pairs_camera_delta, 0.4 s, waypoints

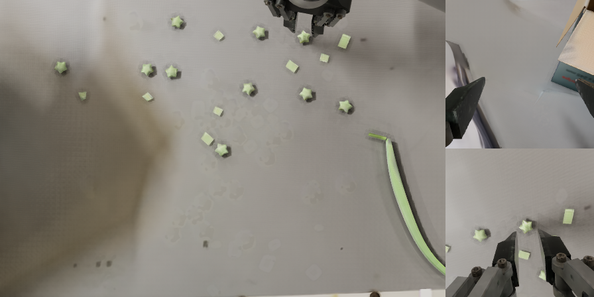R 97 -141 870, 8 21 97, 97 21 -12, 23. L -725 -16 680, 45 -56 70, 86 47 -19, 88. Camera 857, -8 -22 -97

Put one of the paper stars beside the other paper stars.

R: position x=+1 y=+5 z=+22 rotation rx=+0.0 ry=+0.0 rz=-0.1 grip=+2
